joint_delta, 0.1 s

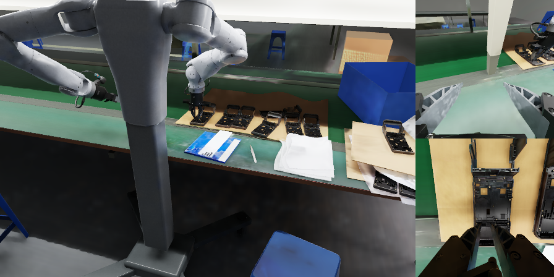R joints -28 -71 -15 -67 145 27 -55, 401 -62 27, -1 -1 -100, -3 -100 1, 17. L joints 165 -36 -106 -120 -43 -7 4, 248 304 146, 78 -21 -59, -26 -97 0, 83. Camera -923 -519 723, 83 25 -50, 29 -96 0

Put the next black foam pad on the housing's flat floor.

R518543506421515478470499
